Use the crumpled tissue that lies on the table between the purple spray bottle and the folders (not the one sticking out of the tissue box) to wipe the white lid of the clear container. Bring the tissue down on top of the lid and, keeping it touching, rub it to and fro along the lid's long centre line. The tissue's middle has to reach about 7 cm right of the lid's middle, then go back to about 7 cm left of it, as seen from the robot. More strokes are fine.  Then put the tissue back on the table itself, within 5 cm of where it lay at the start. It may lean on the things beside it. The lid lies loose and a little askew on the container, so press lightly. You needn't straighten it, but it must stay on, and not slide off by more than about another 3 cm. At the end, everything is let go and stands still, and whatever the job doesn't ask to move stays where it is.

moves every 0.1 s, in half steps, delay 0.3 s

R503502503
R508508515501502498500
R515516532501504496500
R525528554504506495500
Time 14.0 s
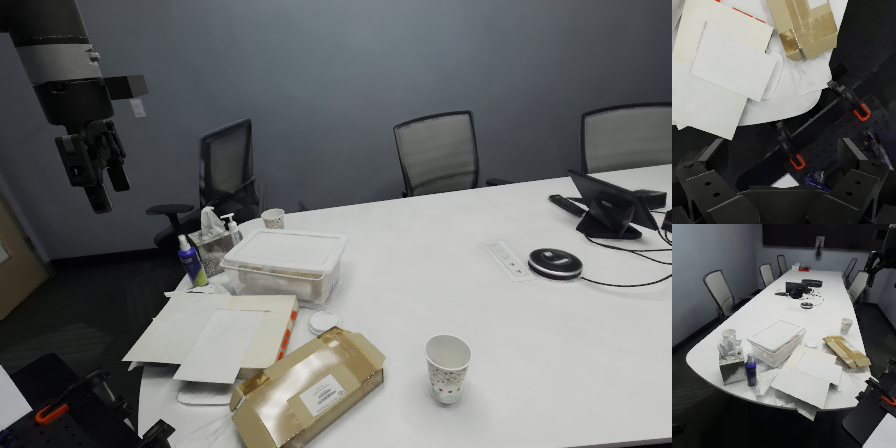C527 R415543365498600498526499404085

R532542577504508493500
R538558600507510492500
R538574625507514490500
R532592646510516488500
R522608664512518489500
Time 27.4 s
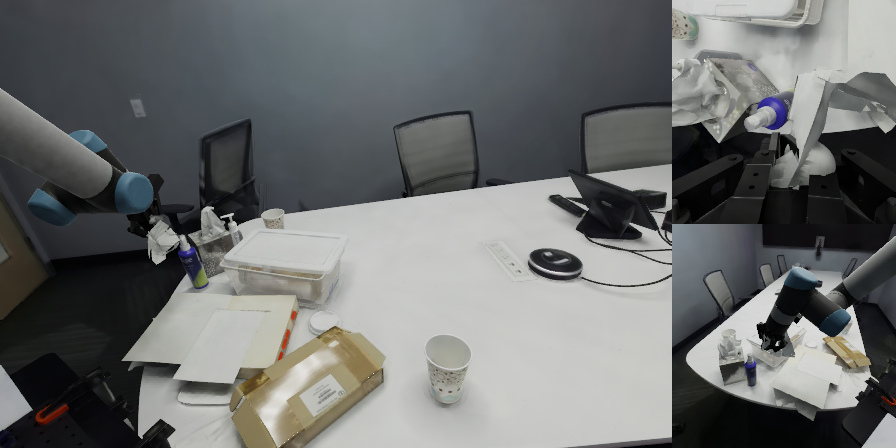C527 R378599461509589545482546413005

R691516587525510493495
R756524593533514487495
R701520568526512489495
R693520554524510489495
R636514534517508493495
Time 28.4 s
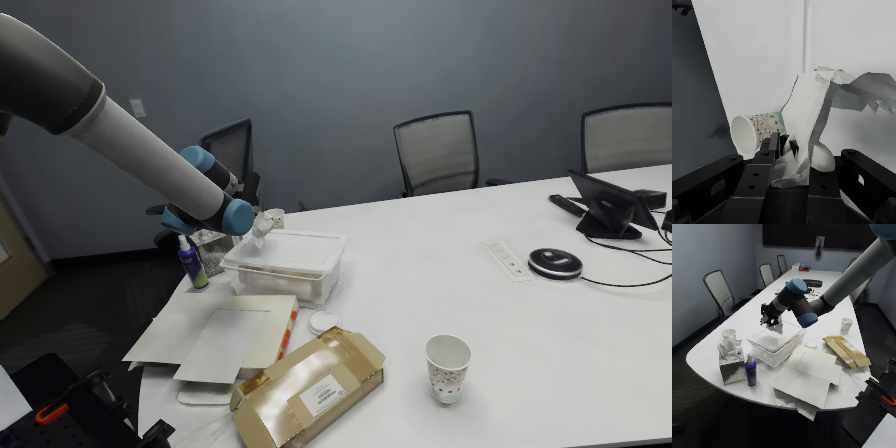C527 R433604486521574564477567430005

R506500502
R504500501
hold
hold
hold
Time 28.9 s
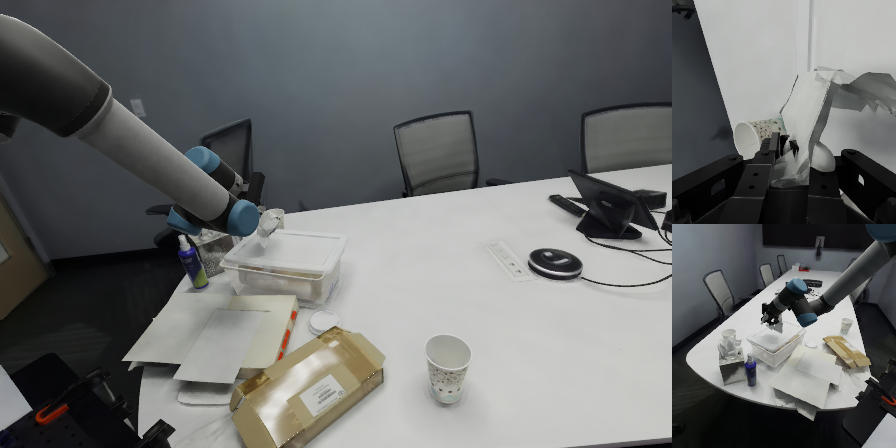C527 R435604486521574564477568430005

hold
R505508497
R512518495
R519528491
R524534491
R526536489
R526536491
R524534491
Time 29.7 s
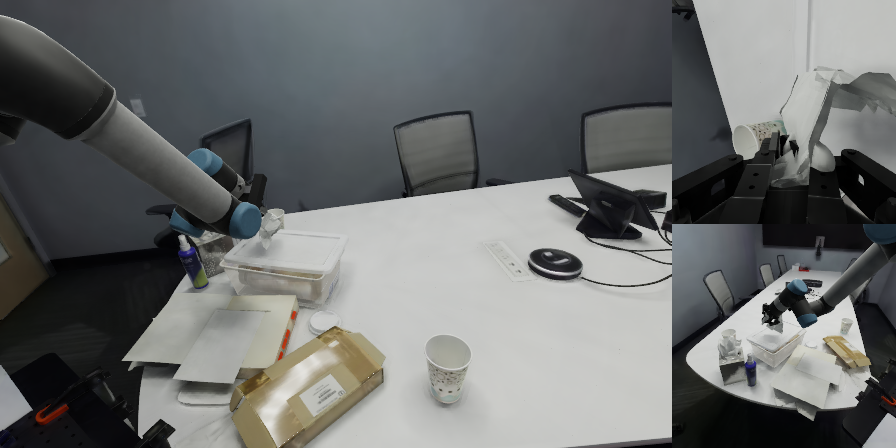C527 R436606486521573564477568430005

R521532492
R517526493
R516522495
R516520495
R516518495
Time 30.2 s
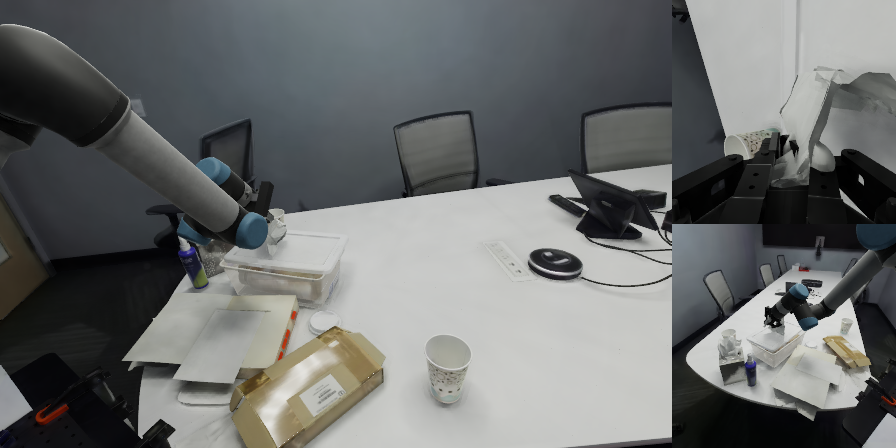C527 R440611484521574564477568430005

R514518494
R514516496
R512516495
R511514497
R511512497
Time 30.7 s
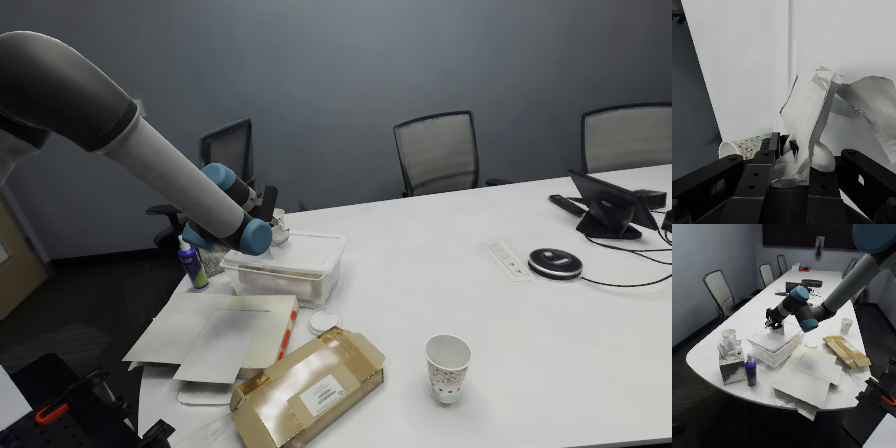C527 R442614483521574564477568430005

R509512497
R509510497
R507510498
R507508498
R505506497
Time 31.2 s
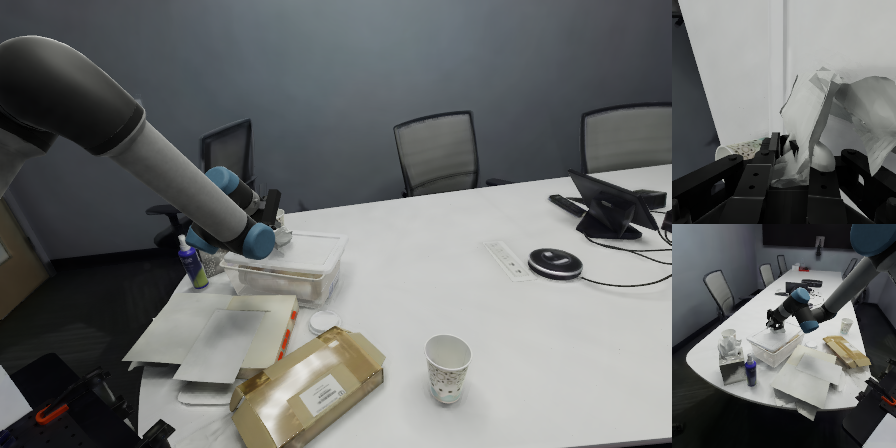C527 R444616483521574564477568430005

R505506497
R505506497
R507506498
R507506498
R507506498
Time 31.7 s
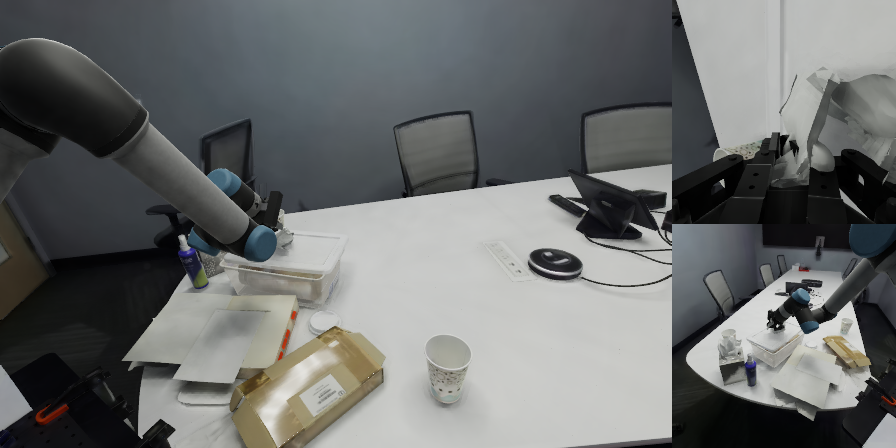C527 R445617483521573564477568430005

R507506498
R505506497
R505506497
R505506497
R504506499
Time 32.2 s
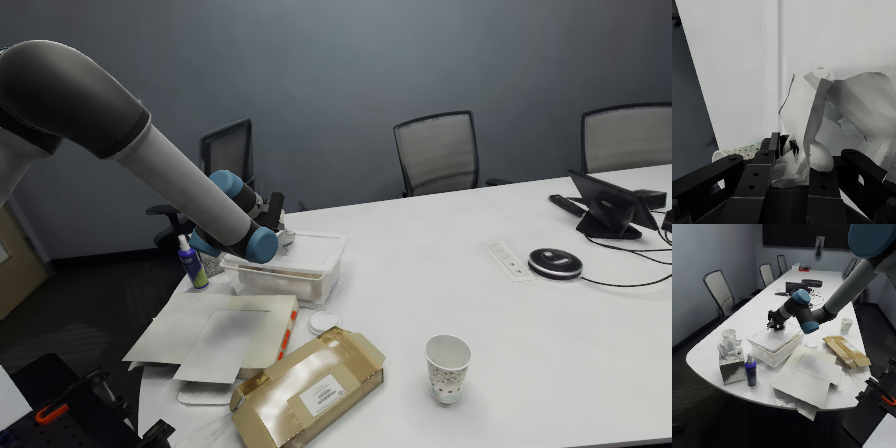C527 R446618482521574564477568430005

R504504499
hold
hold
hold
hold
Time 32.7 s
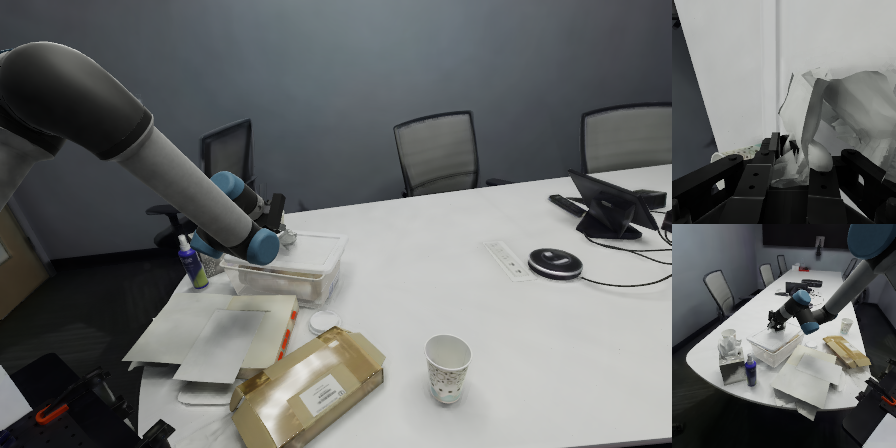C527 R446619482521573564477568430005

hold
R512502495
R521504492502500501495
R531506489
R538506485
R543506484
R545506485
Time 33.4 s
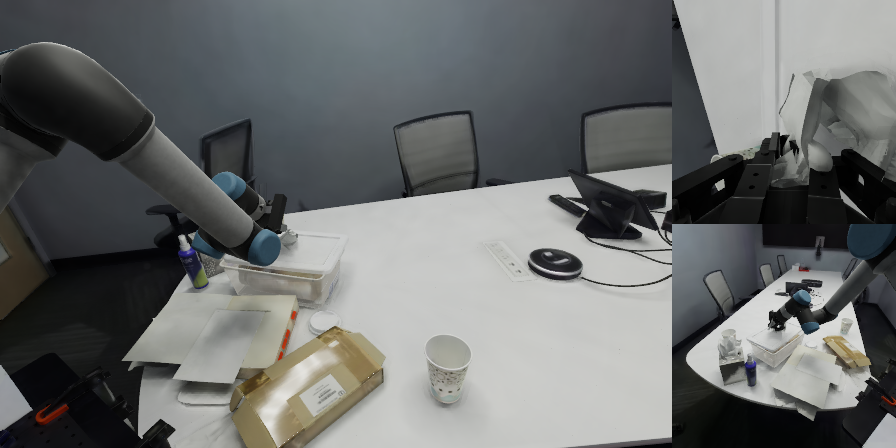C527 R448619482521573565477568430005

R547506483
R542506486
R543506484
R543506484
R543504484
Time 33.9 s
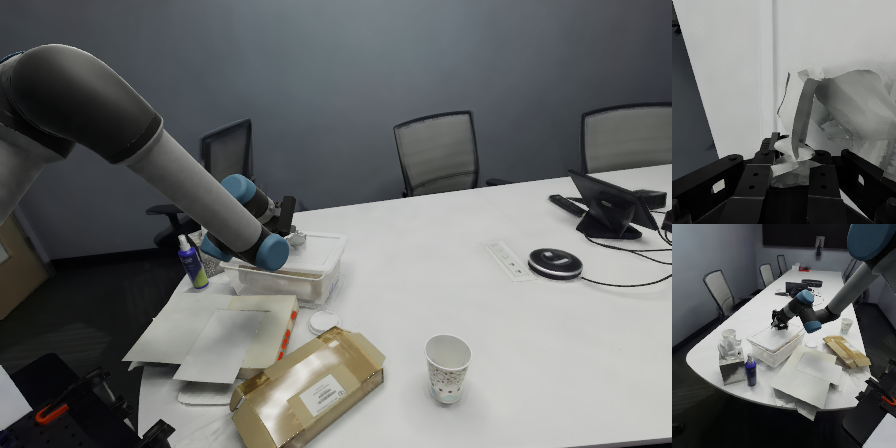C527 R455620479521573565477568431005

R545504485
R545504485
R540502485
R540502485
R540502485
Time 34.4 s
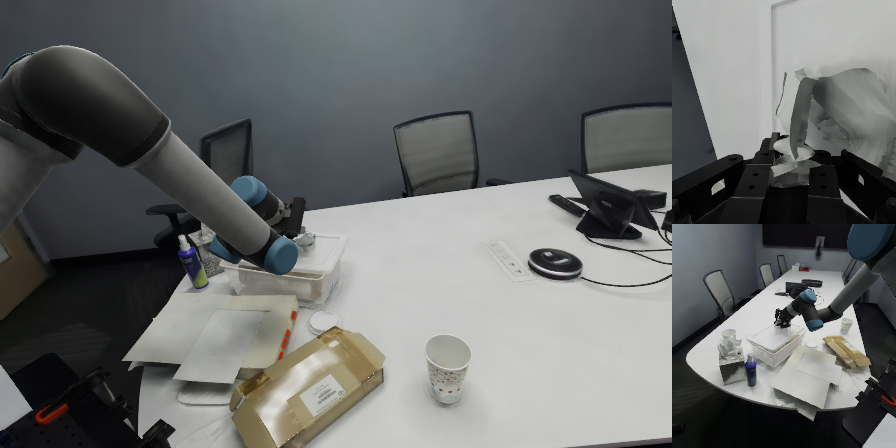C527 R461620477521573565477569431005

R543504484
R545504485
R545504485
R540502487
R517502493
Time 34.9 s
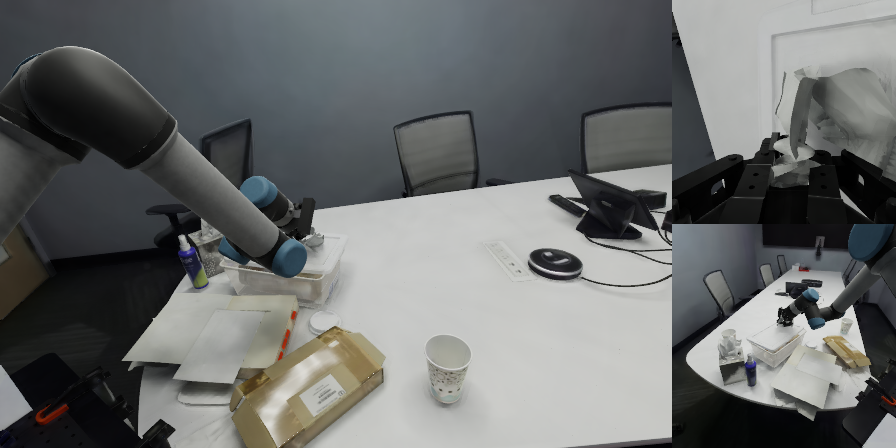C527 R468621475521573565477569431005

R494502500
R475502507
R463500511
R454500513
R449498515
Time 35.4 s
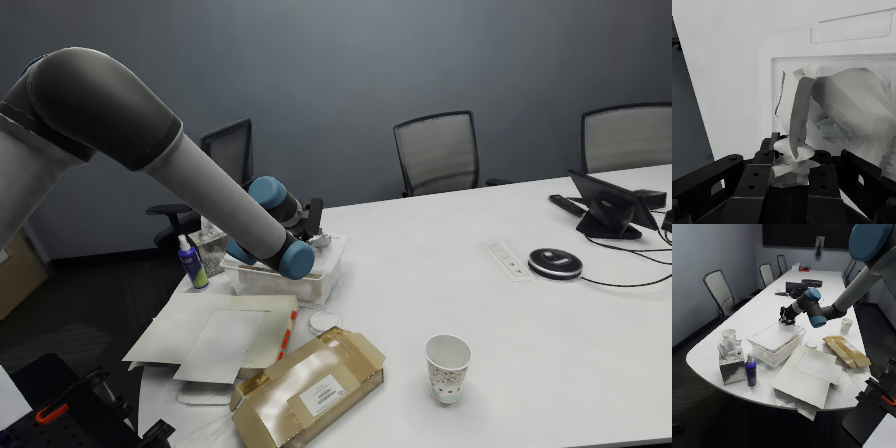C527 R471621474521573565477569431005

R453498515
R452496514
R451494516
R449494515
R448492517
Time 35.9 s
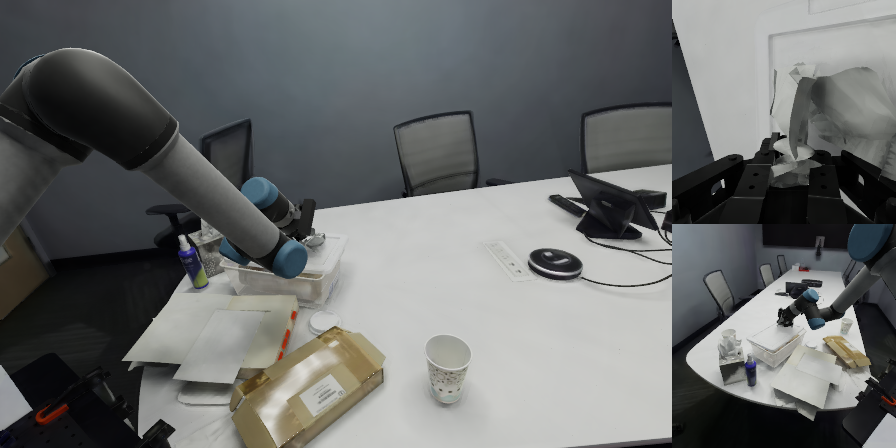C527 R465621476521573565477568431005

R448492517
R447492517
R452492514
R452492514
R451492516
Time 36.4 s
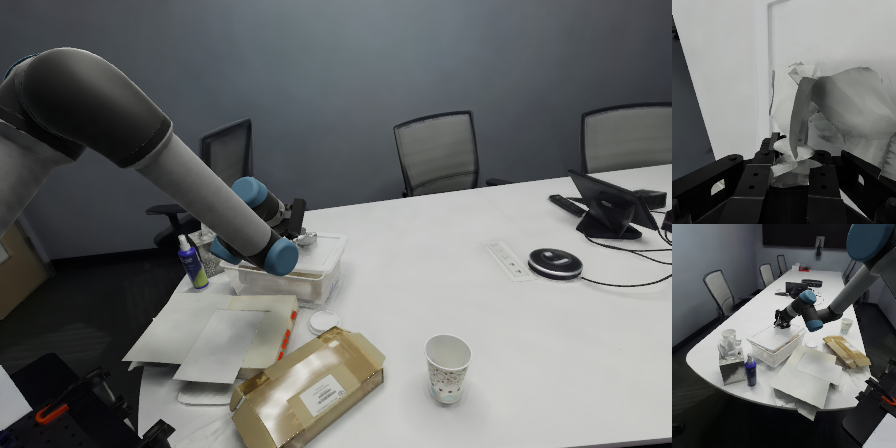C527 R458621478521573565477568431005

R449492515
R448492517
R447492517
R447492517
R452492514
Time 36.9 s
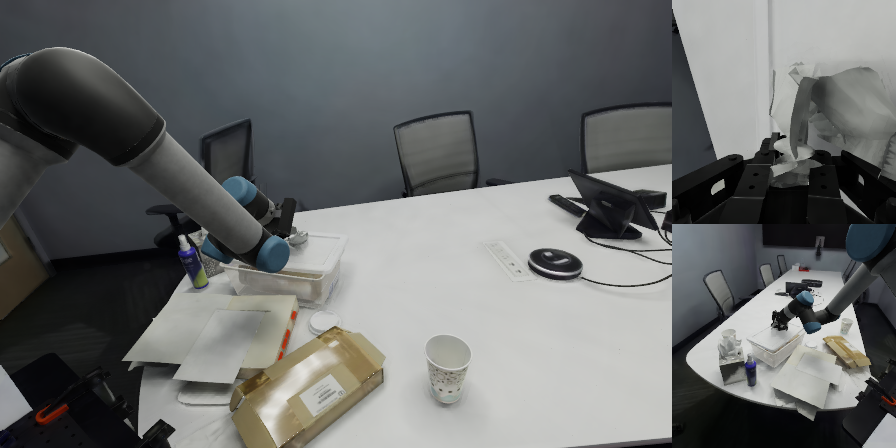C527 R452621480521573565477568431005

R452492514
R452492514
R449492515
R449492515
R448492517
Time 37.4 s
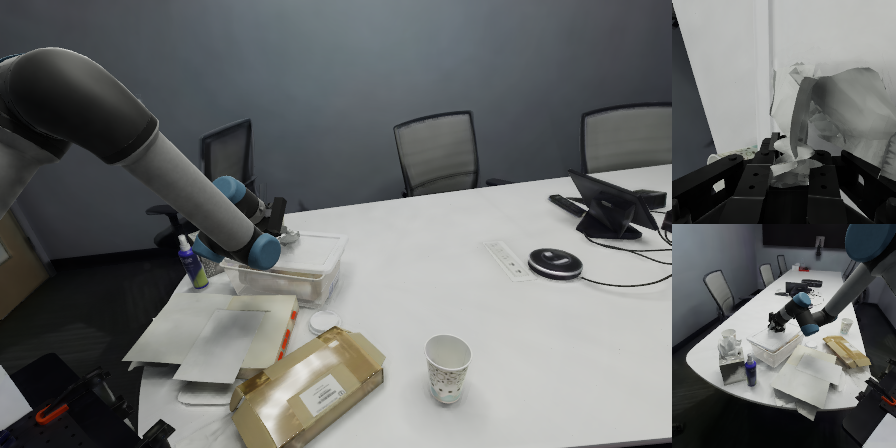C527 R445621482521573565477568431005

R447492517
R452492514
R452492514
R452492514
R449492515
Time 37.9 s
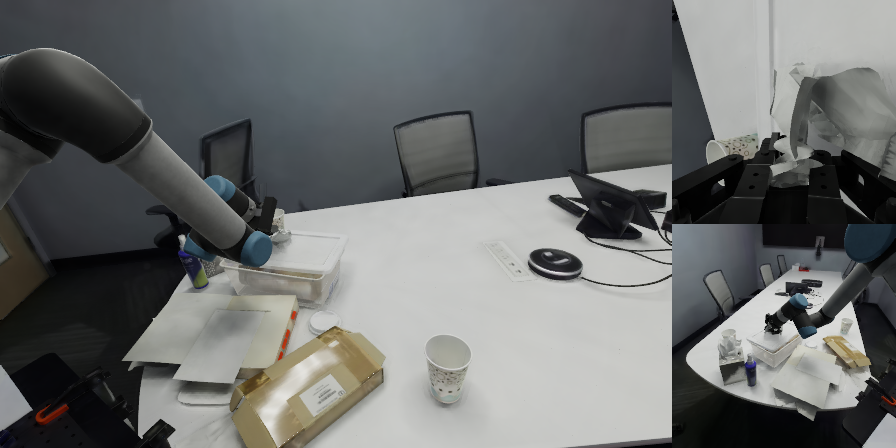C527 R438621485521573565477568431005

R449492515
R447492515
R447492515
R452490514
R458472512
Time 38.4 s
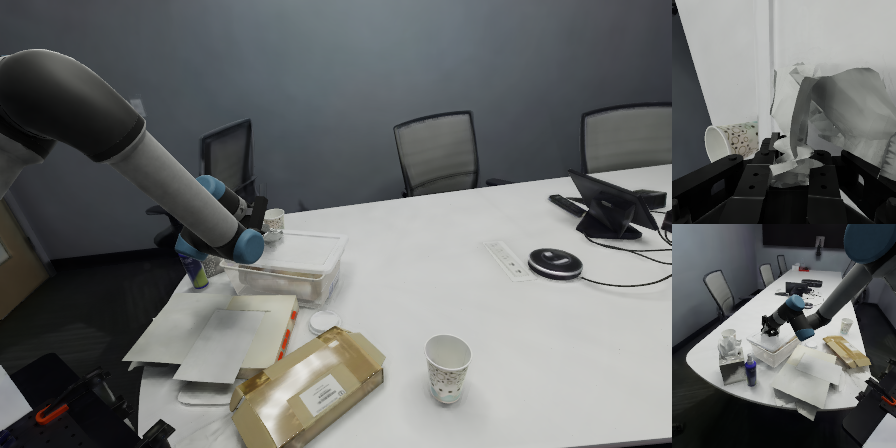C527 R432621487521573565477568431005

R465452512
R465424504
R464406495
R452384481
R441370467
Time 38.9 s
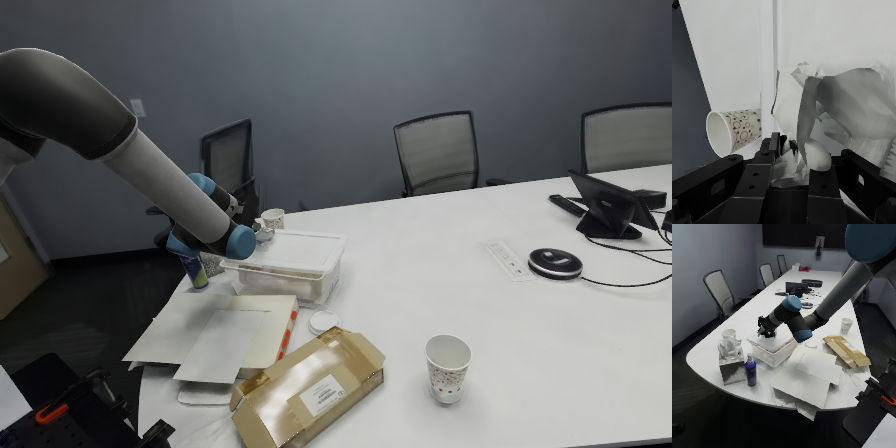C527 R426618489521573565477568431005

R449396469
R462424475
R474456483
R484476491
R489486494
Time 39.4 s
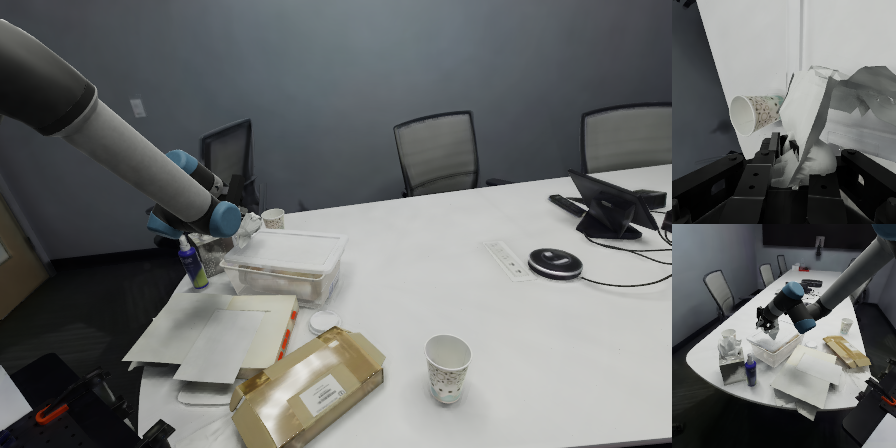C527 R420602486521573565477568431005

R490492497
R492494498
R496498499
hold
hold
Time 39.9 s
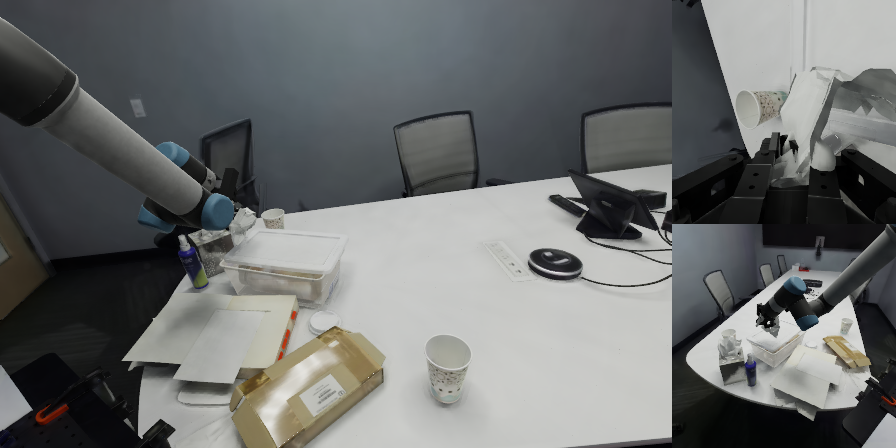C527 R418599485521573565477568431005

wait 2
R498502499499500497495
R490504499495494496495
R478506495490484493495
R463510490482472490495
R448512484476458488495
R434514477471446487495
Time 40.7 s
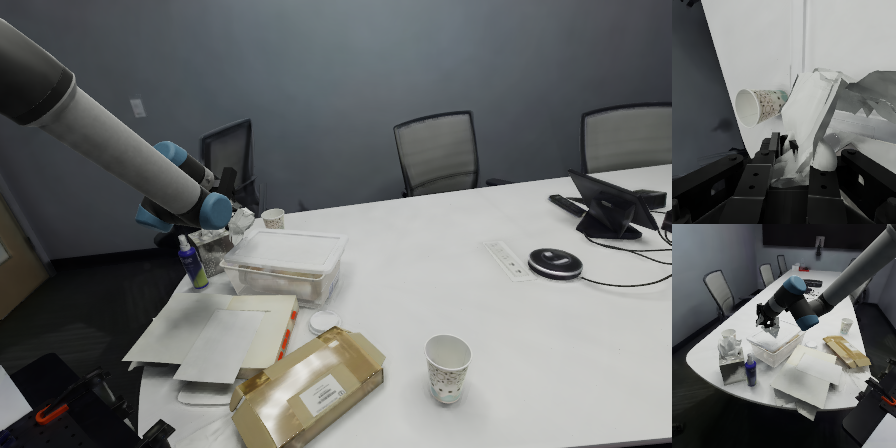C527 R417599485521574564478568430005

R420514468465434485495
R408514460463426484495
R397512453462418486495
R392510445464412487495
R388508437466408489495
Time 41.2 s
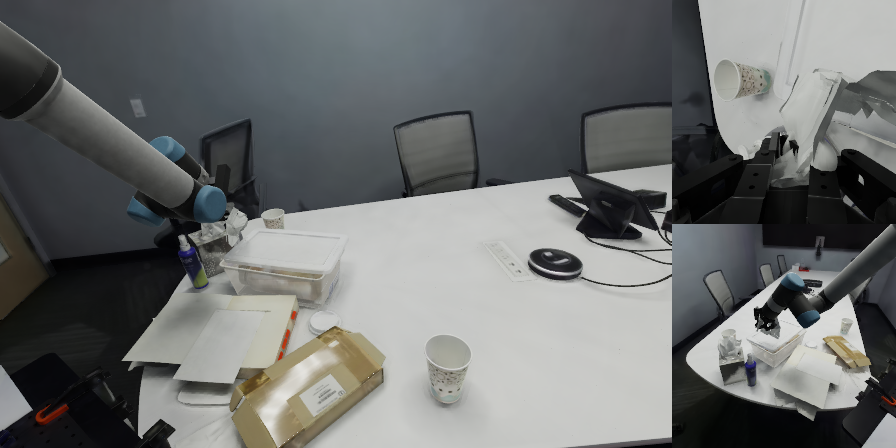C527 R408601481511581557502557418005

R385504432469408492495
R386500429472408495495
R391496426475412499495
R397492428479418500495
R408490431482426503495
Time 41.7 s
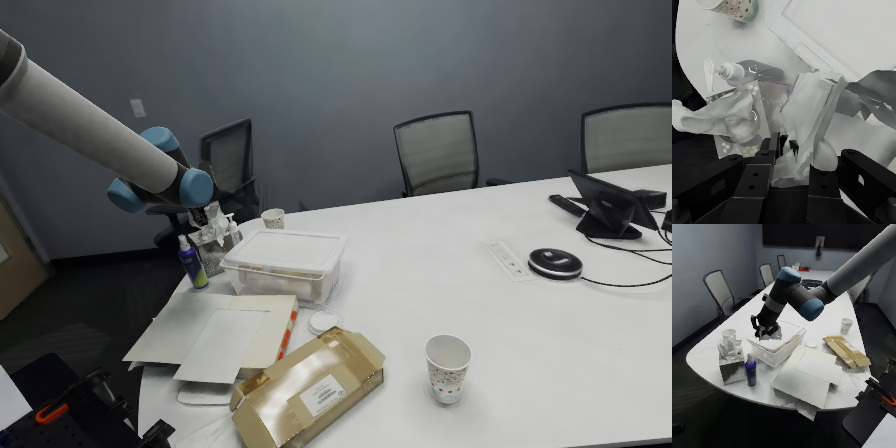C527 R392602473493591542544540420005

R421488439486436504495
R435490448490448505495
R451492462492462504495
R468494475497474503495
R481496486497484501495
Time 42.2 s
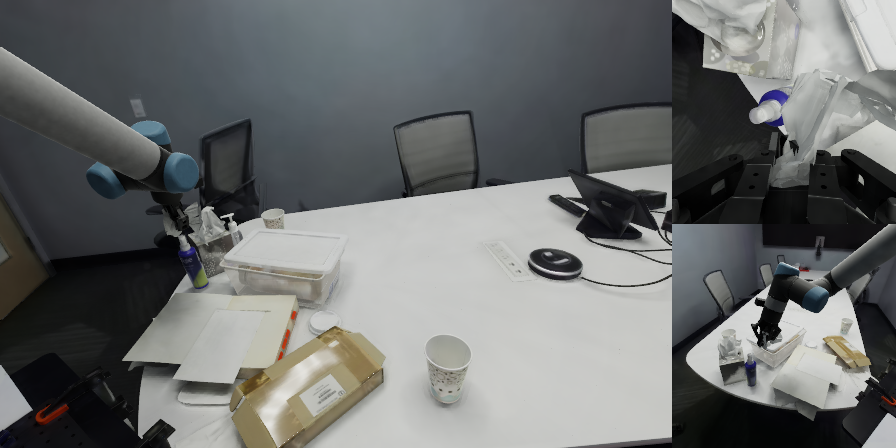C527 R378601463479594527572533439005

R490498493499492502495
R495498496
R496498499
hold
hold
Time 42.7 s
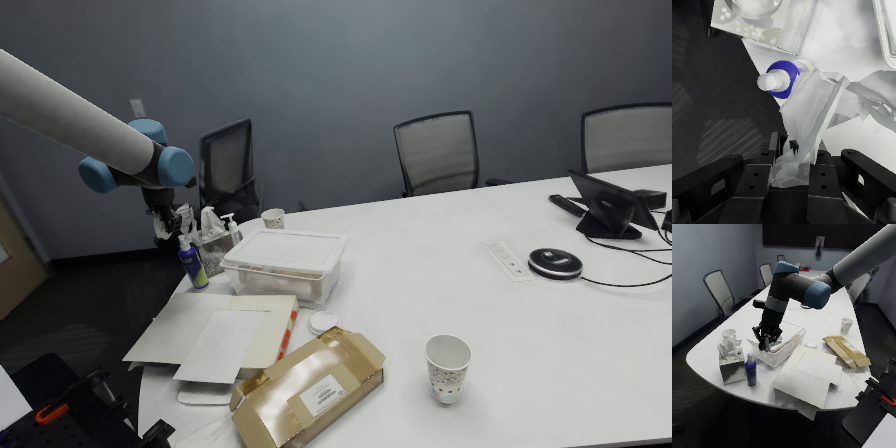C527 R374601460475594523577533446005

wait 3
R502512501500496500495
R504524501497492501495
R503536503497490503495
R505546504496488505495
R505540504496488505495
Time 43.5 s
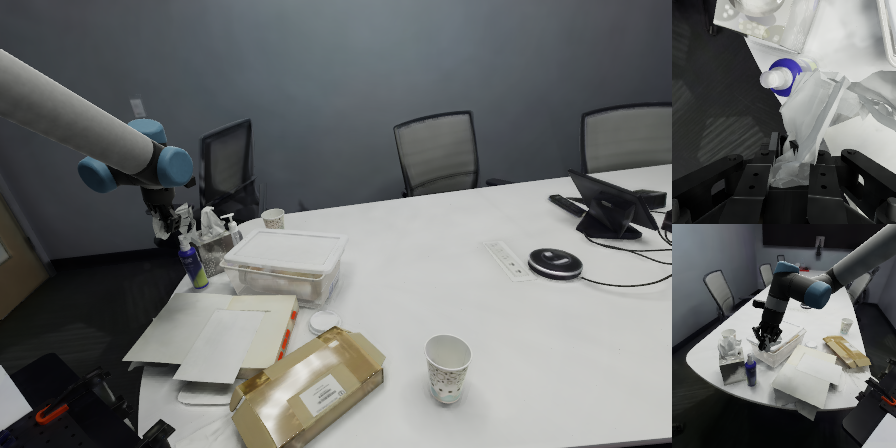C527 R374601459475594522578534447005

R507542504496488505495
R507544504496488505495
R507546504496486505495
R507550504496486505495
R507542504496488505495
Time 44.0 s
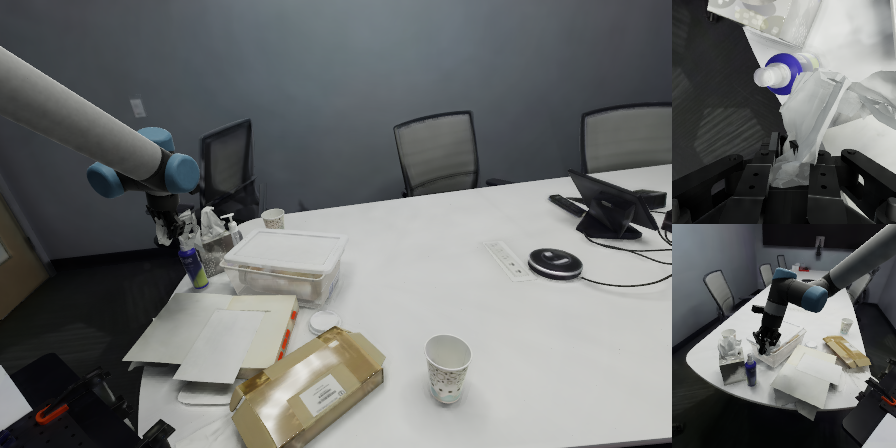C527 R374607459471594519580535452005

R507544504497492503495
R507544504
R506548502
R506550502
R505552504
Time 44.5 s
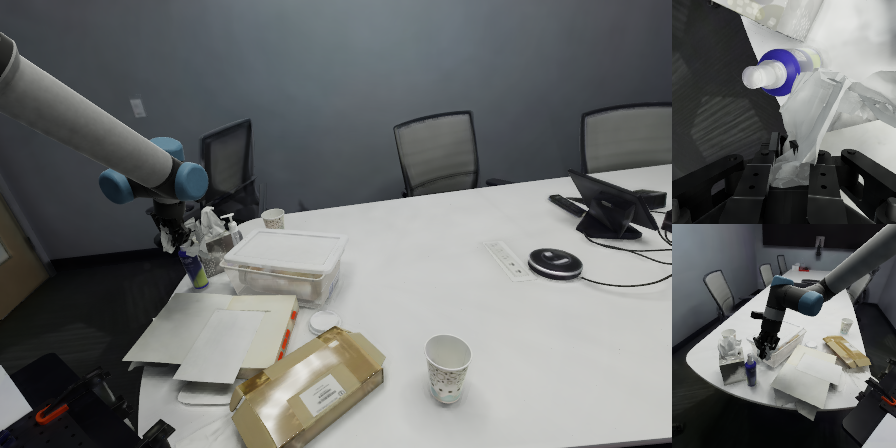C527 R374613460468593515582536456005

R506554502
R506556502
R504554499
R504554499
R504554499
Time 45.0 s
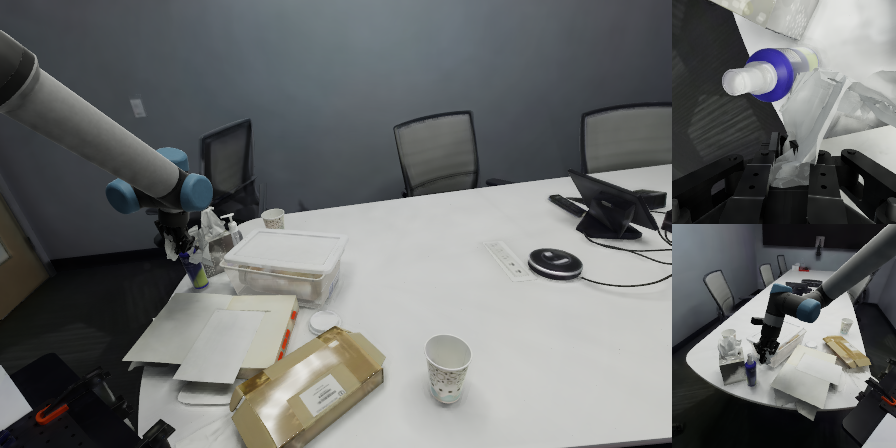C527 R374620460468593515583536457005

R504556499
R504556499
R504556499
R503556499
R503556499
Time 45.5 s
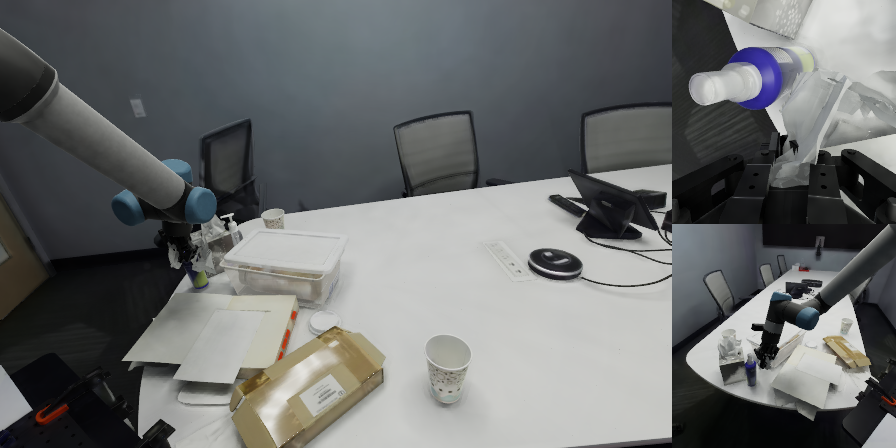C527 R374627460468593515583536457005

R503554499
R503544499
R503542499
R503538499
R503538499
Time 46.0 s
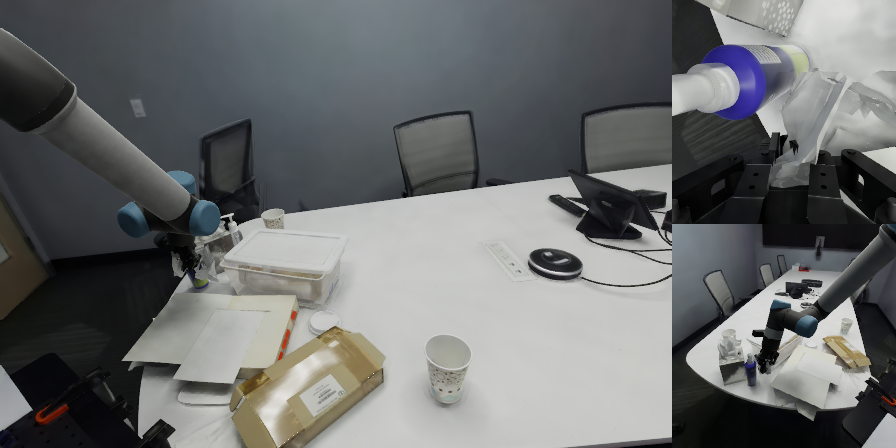C527 R374634460468593515583536457005

R504536499
R504534499
R504532499
R504530501
R504528501
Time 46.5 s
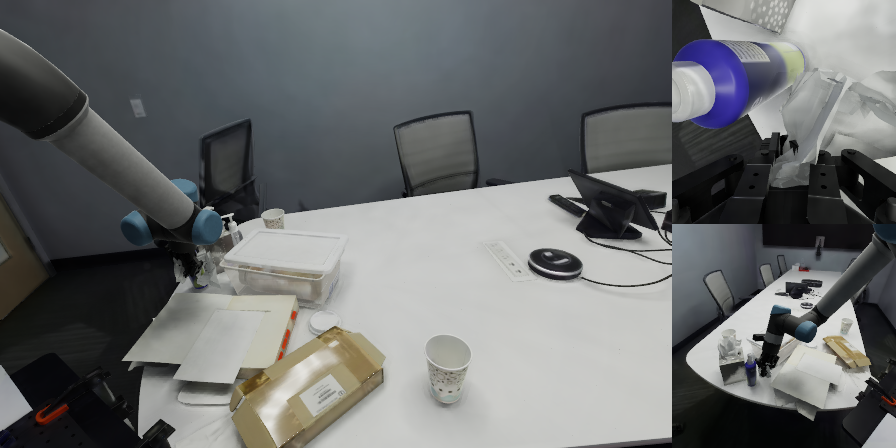C527 R374639460467593515583536456005

R504526501
R504522501
R505520504
R505518504
R505518504
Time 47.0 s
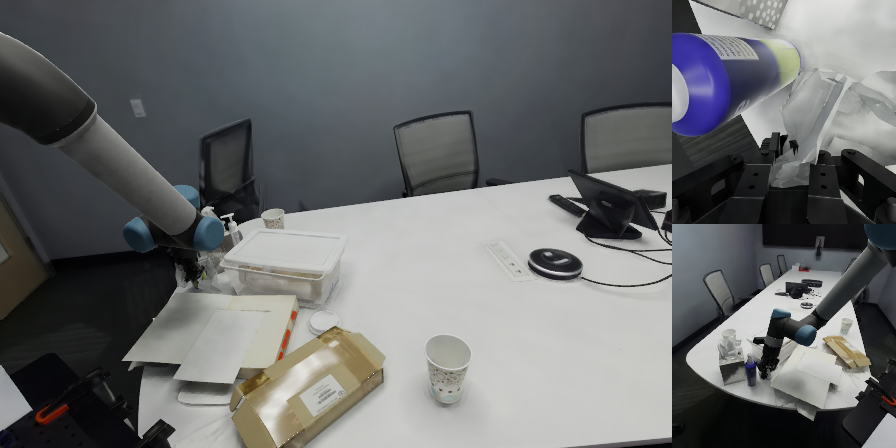C527 R374643460467593515583536456005

R505516504
R505514504
R505512504
R505512504
R504512501
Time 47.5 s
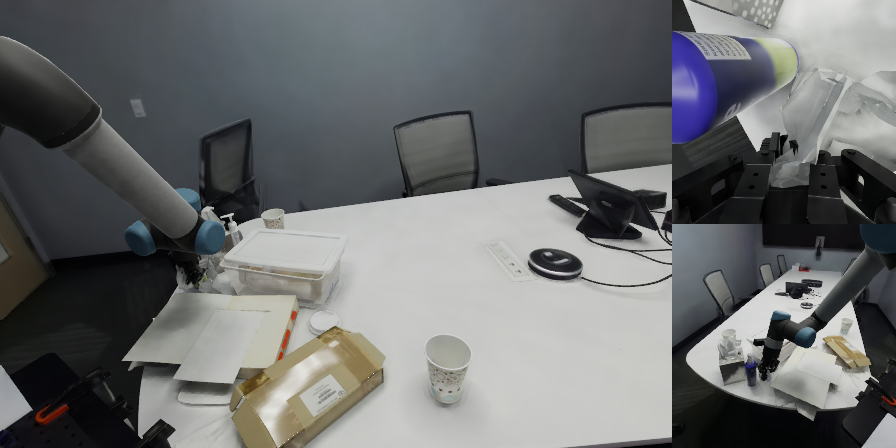C527 R374645460467593515583536456005

R504512501
R504512501
R504512501
R504514501
R504514501
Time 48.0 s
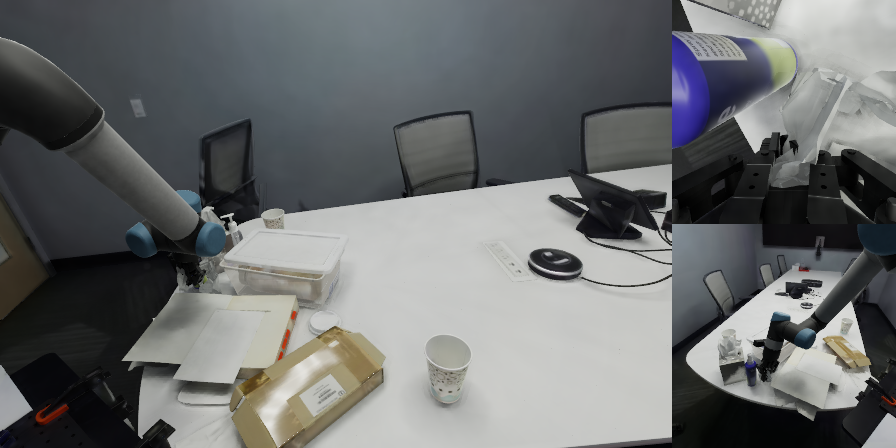C527 R374646460467593515583536456005

R504514501
R505512504
R505510504
R505508504
R505506504
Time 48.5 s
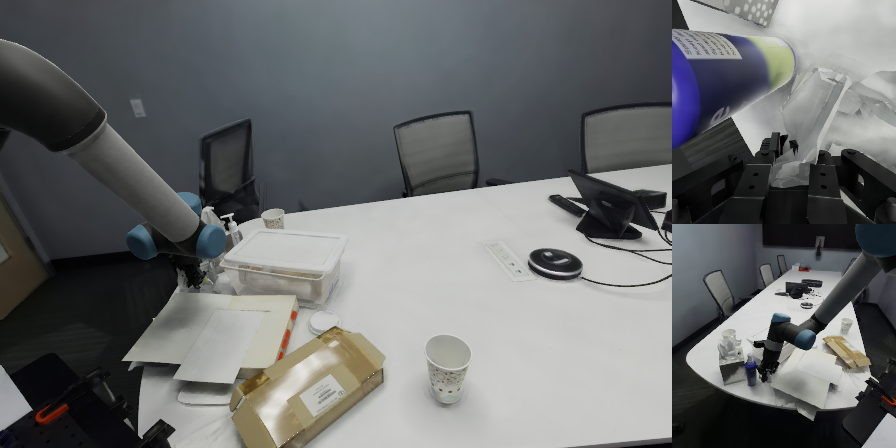C527 R374647460467593515583536456005

R506506502
R504504501
R504504501
hold
hold
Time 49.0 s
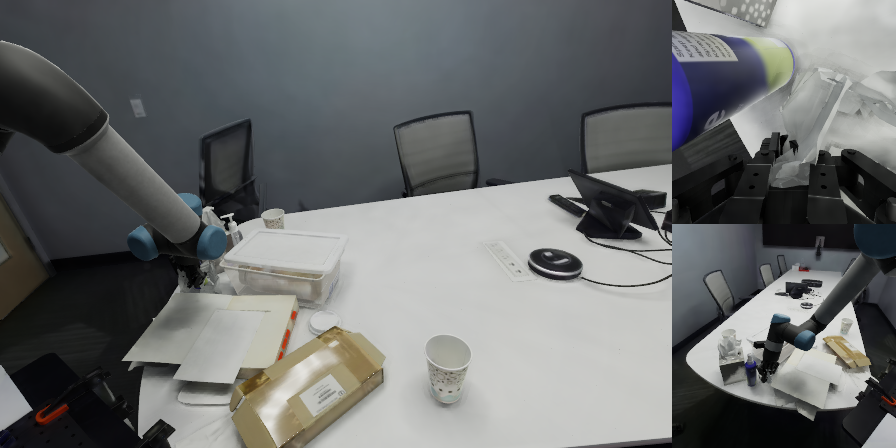C527 R374648460467593515583536456005

hold
hold
hold
R498498499500500500531
R498498499500500500531
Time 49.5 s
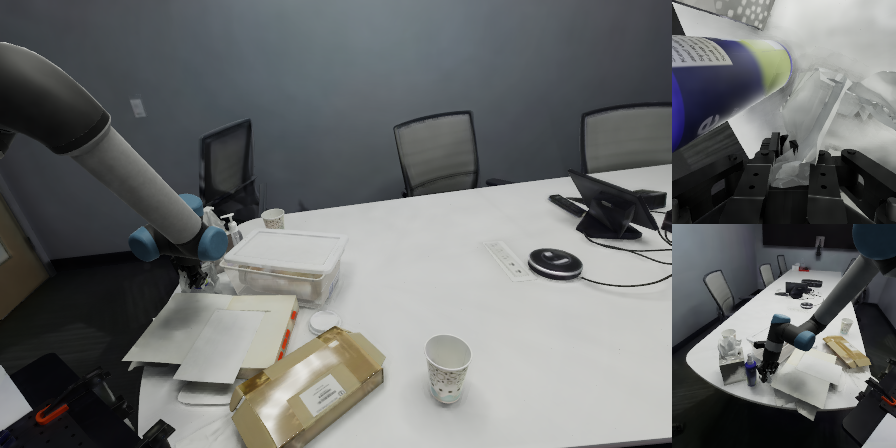C527 R375648460468593515582536456005

R498498499500500500531
R498498499500500500531
R498498499500500500521
R500498500500500500506
hold
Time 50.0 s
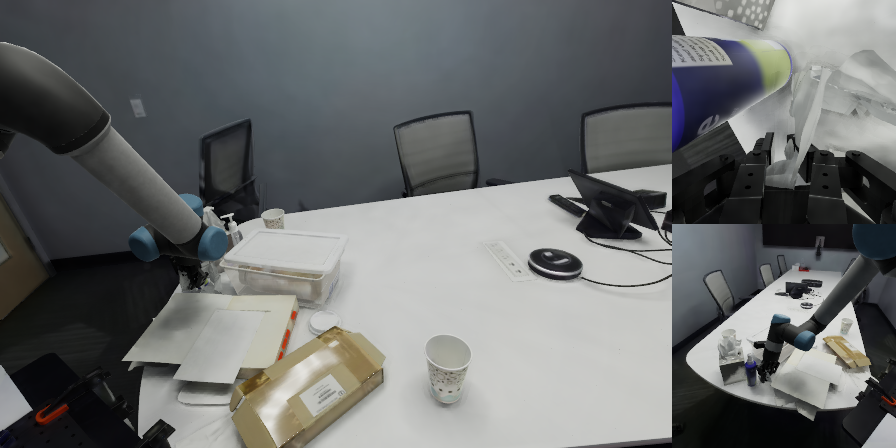C527 R375648460468593515583536456030

hold
hold
hold
hold
hold
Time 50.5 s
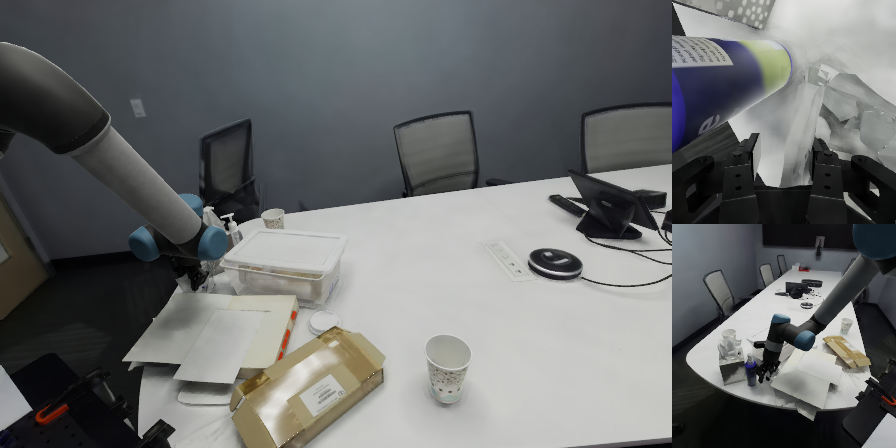C527 R375648460468593515583536456036

hold
hold
hold
hold
hold
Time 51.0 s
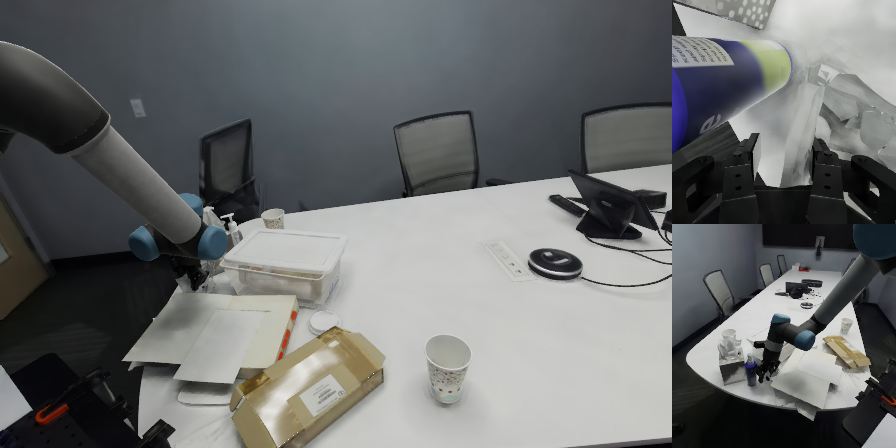C527 R375648460468593515583536456036

hold
hold
hold
hold
hold
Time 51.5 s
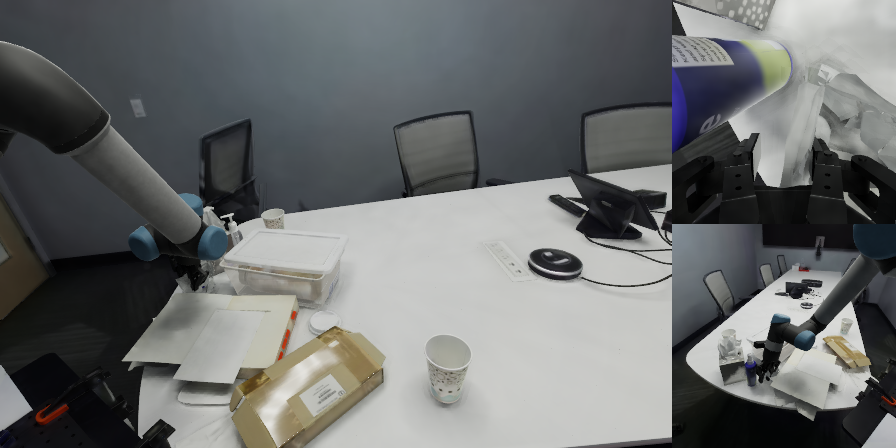C527 R375648460468593515583536456036

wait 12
R503488497
R508476494
R513460492500500500519
R518448489500500500519
R524436489500500500519
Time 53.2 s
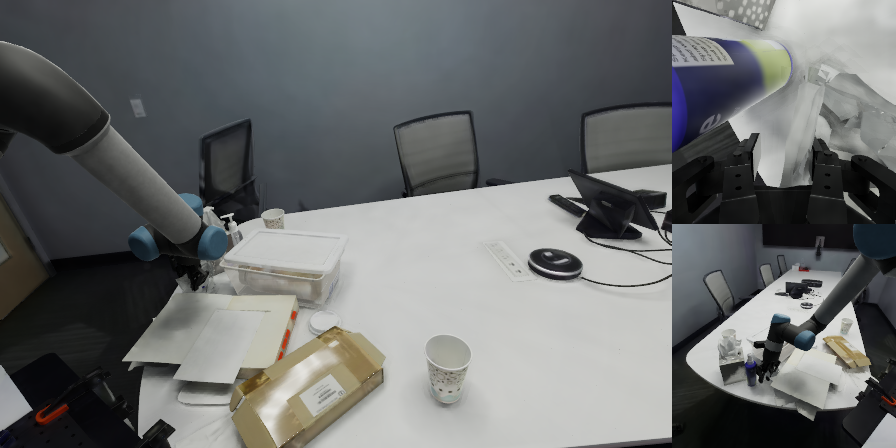C527 R375648460467593515582536456036

R527428488500500500519
R531402487500500500508
R534378486
R530368486
R525366487
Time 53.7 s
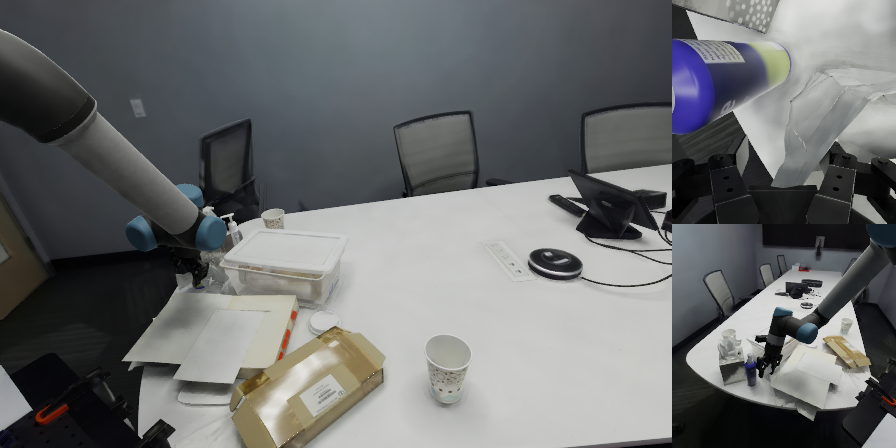C527 R378639458467593515582536456055

R520368490
R518372491
R514404494
R511432497
R508460500
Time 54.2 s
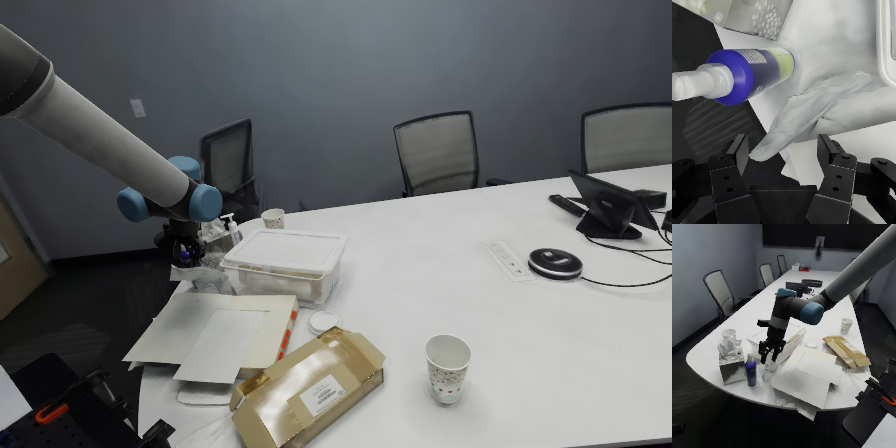C527 R381620456467593515582536456055

R506478502
R506486502
R503492503
R503494503
R503496503
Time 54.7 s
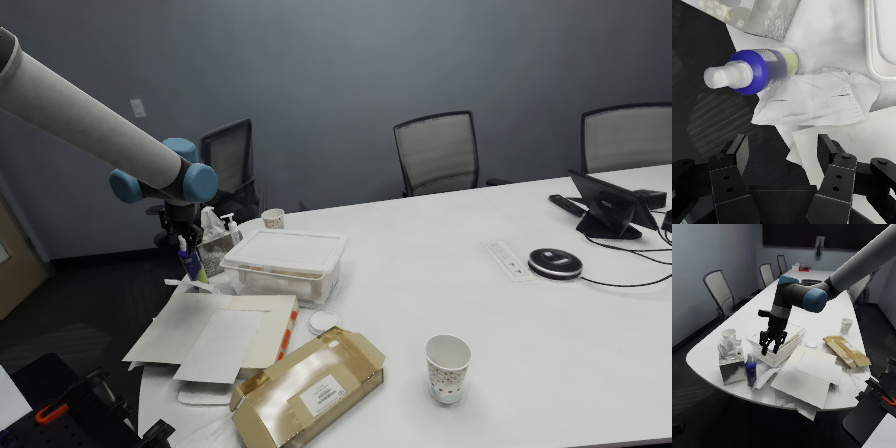C527 R382612456467593514582536456055

hold
hold
hold
hold
hold
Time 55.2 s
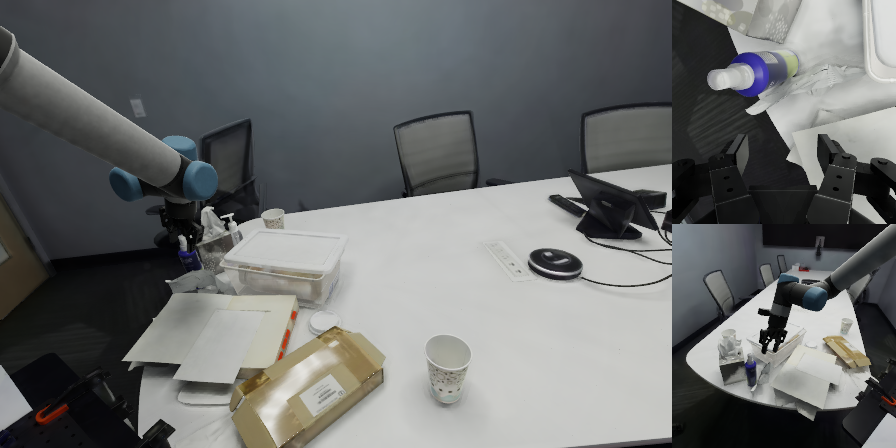C527 R383611456468593515583536456055

hold
hold
hold
hold
hold
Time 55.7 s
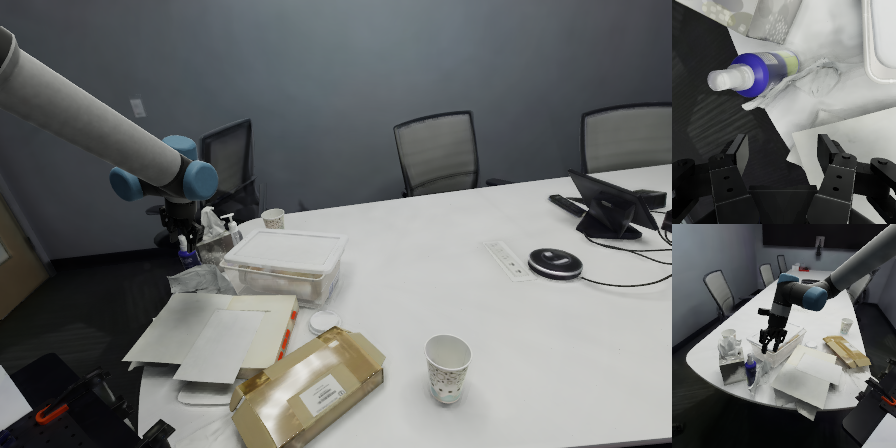C527 R383611456468593515583536456055

hold
hold
hold
hold
hold
